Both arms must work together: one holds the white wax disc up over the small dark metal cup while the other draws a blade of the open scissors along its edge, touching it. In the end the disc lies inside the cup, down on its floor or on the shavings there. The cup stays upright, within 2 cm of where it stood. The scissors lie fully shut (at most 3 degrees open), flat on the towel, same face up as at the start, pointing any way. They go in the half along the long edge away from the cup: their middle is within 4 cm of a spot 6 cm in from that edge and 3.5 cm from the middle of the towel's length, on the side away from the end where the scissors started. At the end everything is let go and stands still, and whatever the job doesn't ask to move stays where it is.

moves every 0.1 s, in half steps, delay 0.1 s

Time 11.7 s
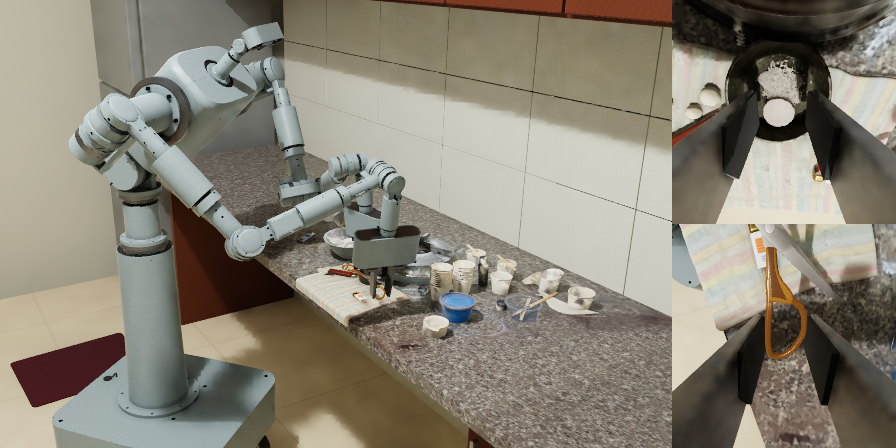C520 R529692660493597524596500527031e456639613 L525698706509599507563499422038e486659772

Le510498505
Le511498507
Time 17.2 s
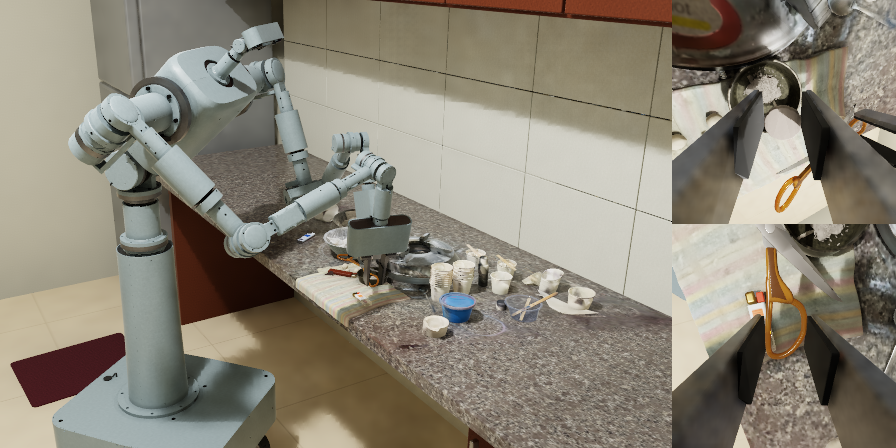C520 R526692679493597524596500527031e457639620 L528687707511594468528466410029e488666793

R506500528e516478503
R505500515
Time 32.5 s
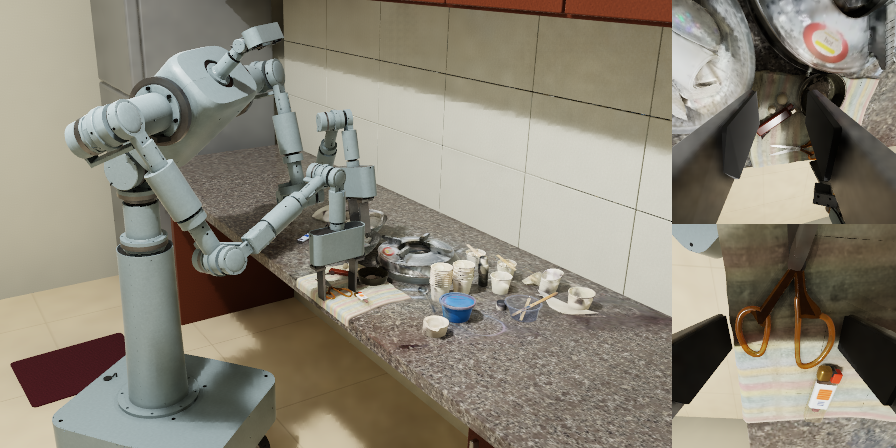C520 R503704686501600499582500557087e441658634 L519677730513597481555477420037e483669792

R500500500500500500463
R500500500500500500480
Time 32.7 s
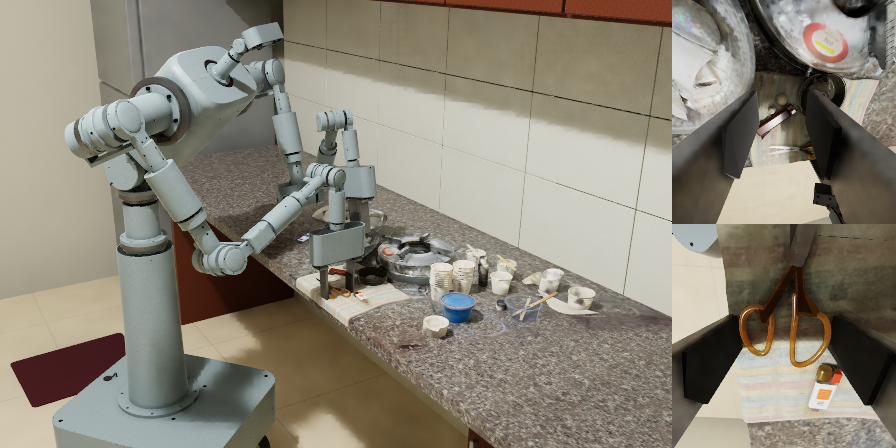C520 R503704686500600499582500557063e441658634 L519677730513597481555477420037e483669792

R500500500500500500495
hold
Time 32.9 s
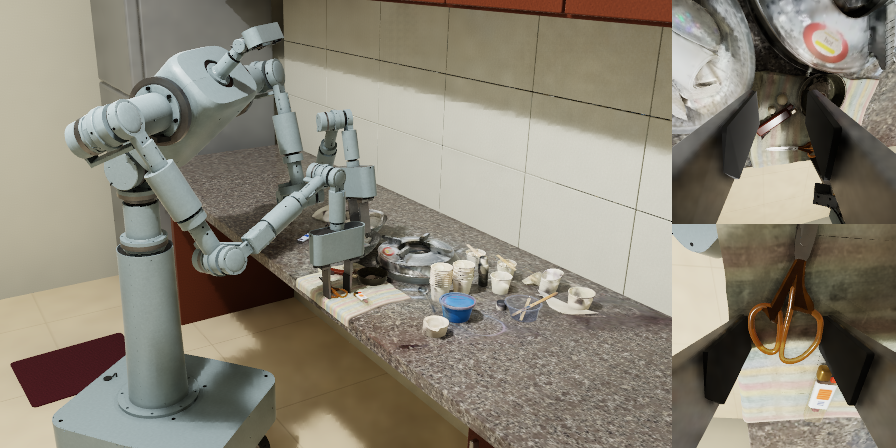C520 R503704686500600499582500557055e441658634 L519677730513597481555477420037e483669792

hold
R500500500500500500506
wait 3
R500496500500500500515
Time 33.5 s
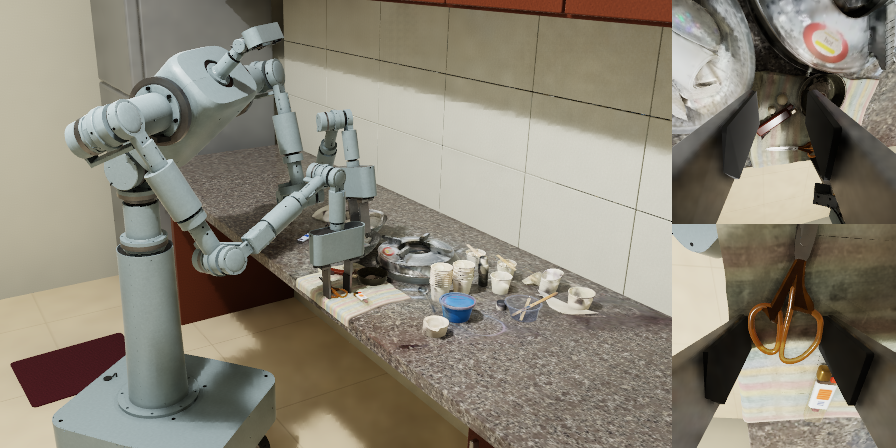C520 R503704686500600499582500557055e441658634 L519677730513597481555477420037e483669792

R500494500500500500515
R502480499
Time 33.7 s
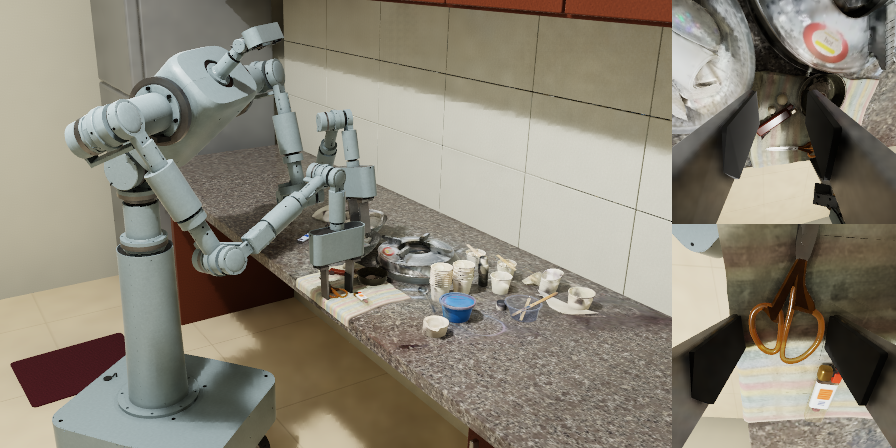C520 R503704686500600499582500557067e441658634 L519677730513597481555477420037e483669792

R500464500
R509454497
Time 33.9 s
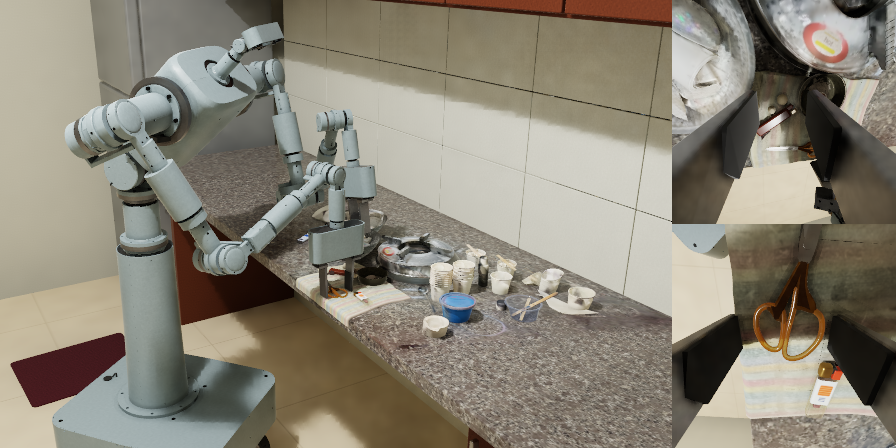C520 R502702686500600499582501557070e442658635 L519677730513597481555477420037e483669792

R521450493
R518462491
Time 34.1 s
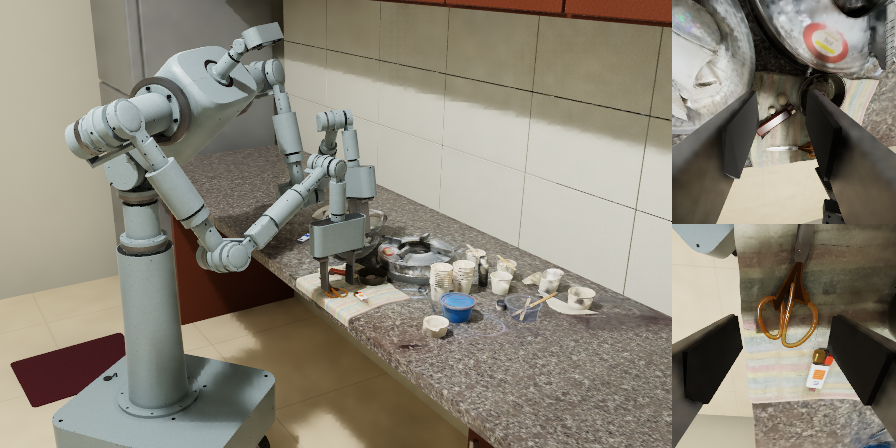C520 R504697685500600499582501557070e444656635 L519677730513597481555477420037e483669792

R512476492
R506490494
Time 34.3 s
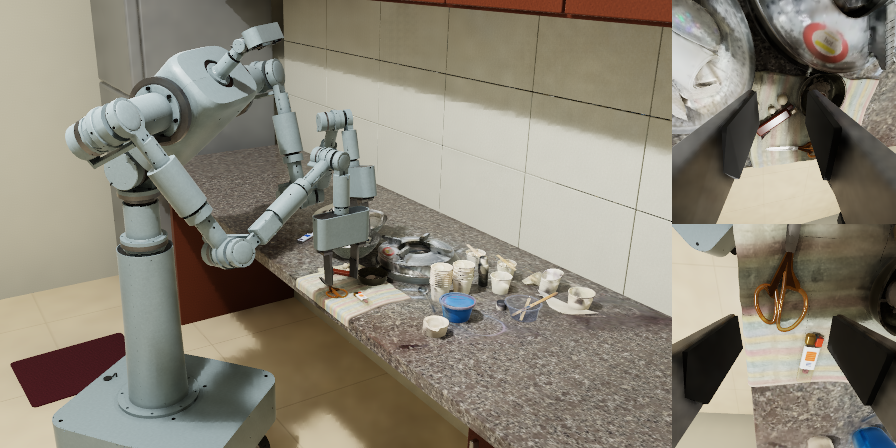C520 R506693684500600499583501556070e446654635 L519677730513597481555477420037e483669792

hold
hold
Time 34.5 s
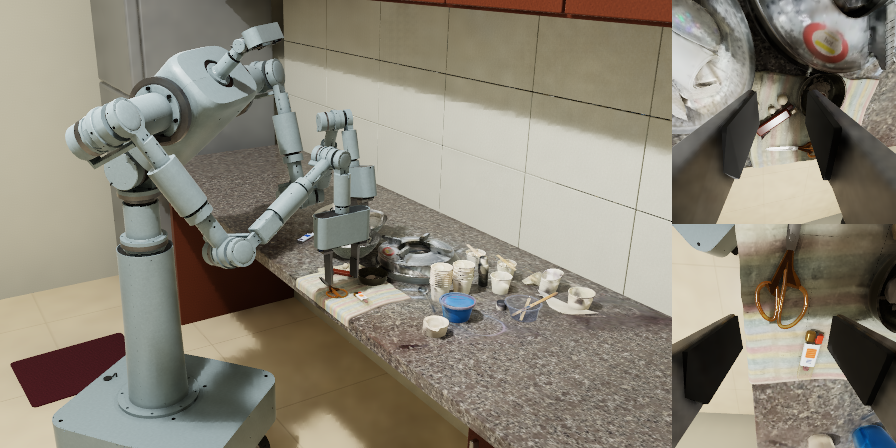C520 R506693684500600499583501556070e446654635 L519677730513597481555477420037e483669792

hold
hold
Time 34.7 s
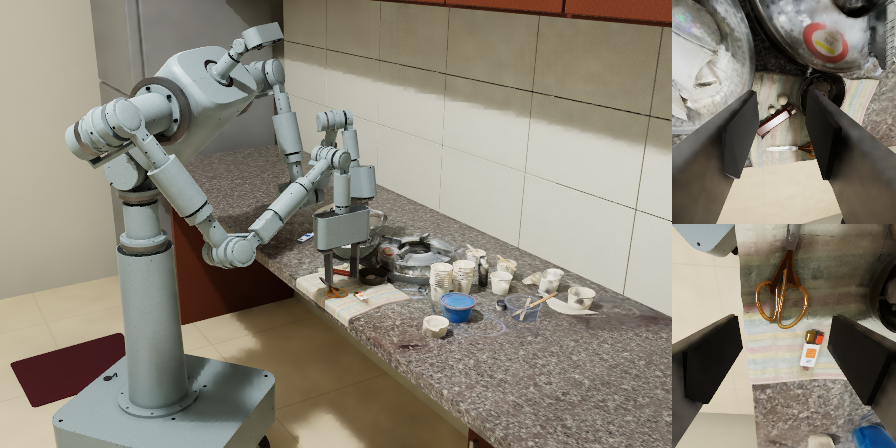C520 R506692684500600499583501556070e446654635 L519677730513597481555477420037e483669792

hold
hold
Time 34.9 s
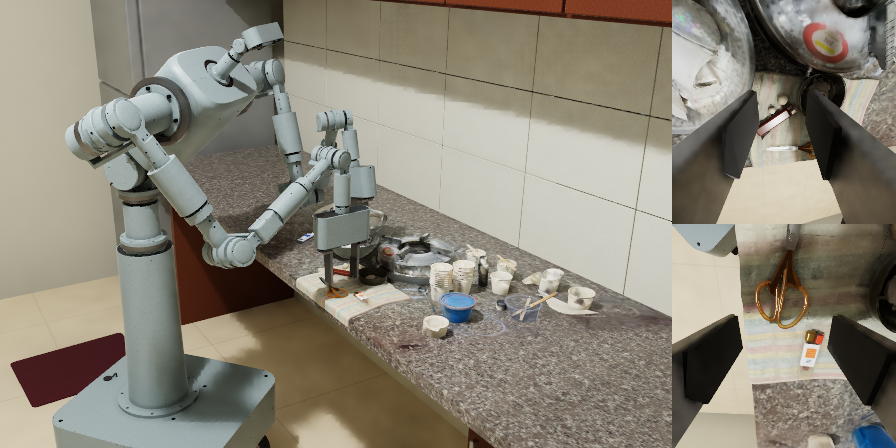C520 R506692684500600499583501556070e446654635 L519677730513597481555477420037e483669792

hold
hold
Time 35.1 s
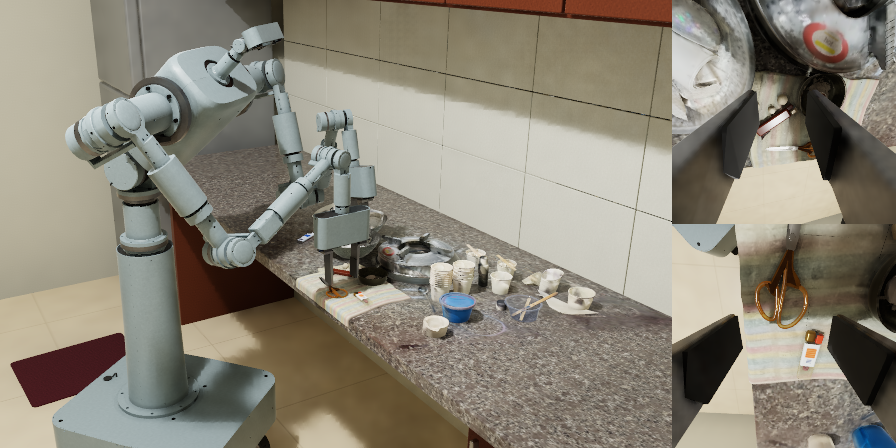C520 R506692684500600499583501556070e446654635 L519677730513597481555477420037e483669792

hold
hold
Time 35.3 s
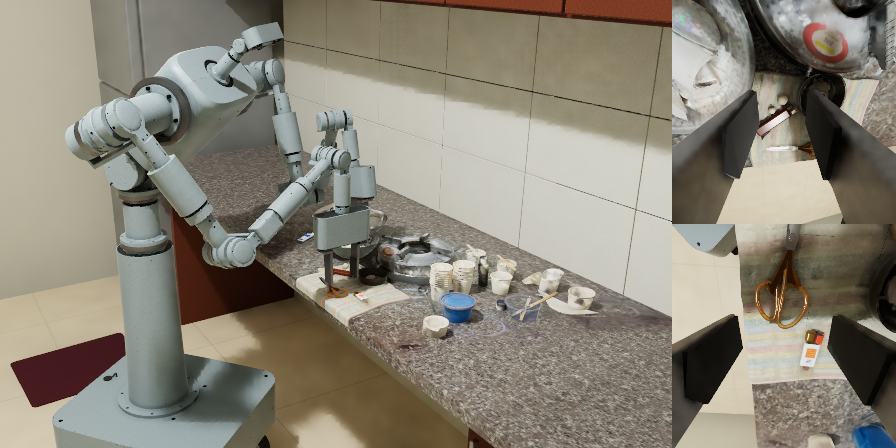C520 R506692684500600499583501556070e446654635 L519677730513597481555477420037e483669792

hold
hold
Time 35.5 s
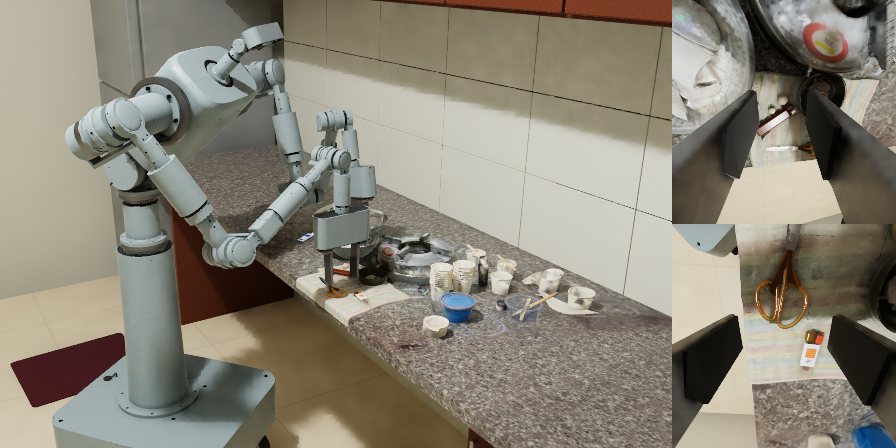C520 R506692684500600499583501556070e446654635 L519677730513597481555477420037e483669792

done
